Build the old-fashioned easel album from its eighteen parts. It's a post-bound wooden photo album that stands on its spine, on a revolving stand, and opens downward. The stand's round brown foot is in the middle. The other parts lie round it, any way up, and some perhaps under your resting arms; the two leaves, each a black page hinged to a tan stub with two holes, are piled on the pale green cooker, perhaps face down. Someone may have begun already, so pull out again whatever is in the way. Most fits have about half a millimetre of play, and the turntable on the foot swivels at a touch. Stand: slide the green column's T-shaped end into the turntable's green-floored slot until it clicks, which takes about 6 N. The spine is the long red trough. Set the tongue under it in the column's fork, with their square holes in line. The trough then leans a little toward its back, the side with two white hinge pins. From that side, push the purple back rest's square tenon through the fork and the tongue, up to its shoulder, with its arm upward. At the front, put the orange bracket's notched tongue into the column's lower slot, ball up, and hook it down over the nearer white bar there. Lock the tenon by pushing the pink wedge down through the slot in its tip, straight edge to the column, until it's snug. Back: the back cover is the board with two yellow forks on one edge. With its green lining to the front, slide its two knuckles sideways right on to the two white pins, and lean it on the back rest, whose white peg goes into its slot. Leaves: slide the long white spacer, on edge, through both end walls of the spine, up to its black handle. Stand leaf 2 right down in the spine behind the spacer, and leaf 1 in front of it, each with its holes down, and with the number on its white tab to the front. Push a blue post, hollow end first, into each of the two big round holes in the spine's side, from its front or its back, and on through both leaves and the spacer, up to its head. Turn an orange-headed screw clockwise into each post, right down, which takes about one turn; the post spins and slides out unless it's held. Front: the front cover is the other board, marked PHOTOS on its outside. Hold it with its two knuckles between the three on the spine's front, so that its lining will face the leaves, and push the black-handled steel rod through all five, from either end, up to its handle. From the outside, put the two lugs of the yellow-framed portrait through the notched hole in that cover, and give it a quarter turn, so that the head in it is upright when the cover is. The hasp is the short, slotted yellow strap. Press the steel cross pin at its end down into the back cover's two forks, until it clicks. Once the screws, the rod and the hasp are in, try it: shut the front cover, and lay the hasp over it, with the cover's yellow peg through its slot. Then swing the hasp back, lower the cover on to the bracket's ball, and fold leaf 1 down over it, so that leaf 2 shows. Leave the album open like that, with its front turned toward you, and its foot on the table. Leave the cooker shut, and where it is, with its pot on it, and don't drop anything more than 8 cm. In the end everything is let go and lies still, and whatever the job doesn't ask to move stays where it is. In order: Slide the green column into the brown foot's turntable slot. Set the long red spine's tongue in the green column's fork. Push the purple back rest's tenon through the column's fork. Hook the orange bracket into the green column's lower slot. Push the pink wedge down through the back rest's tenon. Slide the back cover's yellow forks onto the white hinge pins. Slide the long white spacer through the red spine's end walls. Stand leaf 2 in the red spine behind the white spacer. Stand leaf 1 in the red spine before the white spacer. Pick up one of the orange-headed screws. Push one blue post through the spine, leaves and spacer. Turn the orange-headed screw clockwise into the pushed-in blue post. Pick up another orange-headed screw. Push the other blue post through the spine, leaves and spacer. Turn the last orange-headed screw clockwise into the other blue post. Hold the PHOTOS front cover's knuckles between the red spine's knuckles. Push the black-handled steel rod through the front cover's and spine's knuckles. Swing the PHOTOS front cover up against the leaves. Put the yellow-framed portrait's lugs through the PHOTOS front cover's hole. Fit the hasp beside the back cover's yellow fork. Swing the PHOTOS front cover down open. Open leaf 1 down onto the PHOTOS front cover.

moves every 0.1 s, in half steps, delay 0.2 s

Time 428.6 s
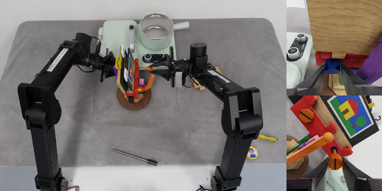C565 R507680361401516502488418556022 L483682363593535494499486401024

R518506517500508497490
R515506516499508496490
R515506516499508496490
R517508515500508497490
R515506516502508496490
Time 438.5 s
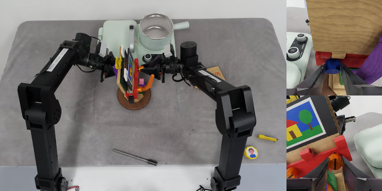C565 R498680361401517502511554584022 L483682363593535494499486401024

R503508513379528500490
R501508512380528501490
R501508512380528501490
R503508513380526501490
R503508513380526501490
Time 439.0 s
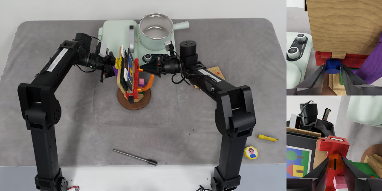C565 R498679363402518503517598491022 L483682363593535494499486401024

R503508513380526501490
R503506513380528501490
R503506513380528501490
R503506513380528501490
R503506513381526503490
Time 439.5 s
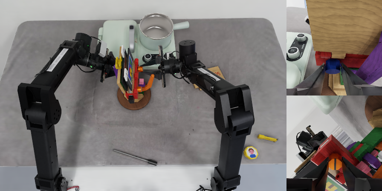C565 R497680364402518502508556418022 L483682363593535494499486401024

R503506513381526503490
R504506512380528501490
R504506512424520500490
R504506512467512500490
R505506514492508499490
